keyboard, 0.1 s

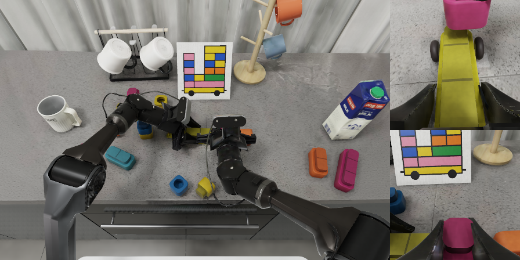R 92 599 407, 2 42 91, 100 0 -2, 26. L 12 668 424, 81 58 0, -4 6 -100, 42. Camera 697, 1 84 55, 100 -1 0

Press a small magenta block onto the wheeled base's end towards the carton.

R> f2 w3 x26 L> x42
